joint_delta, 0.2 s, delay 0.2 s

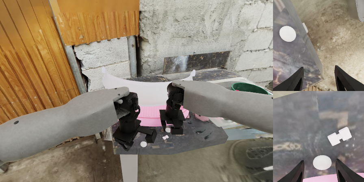R joints -84 -38 91 93 10 34 83, 604 -84 14, 1 0 -100, -1 100 0, 47. L joints 73 46 -76 -114 -17 43 99, 491 101 52, 1 0 -100, -93 37 0, 46. Torso joints -520. Base. Camera 150 57 508, 85 3 -53, 2 -100 -1

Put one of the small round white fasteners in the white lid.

R502500499500504500497498 L500500500500500500500501 B500500500
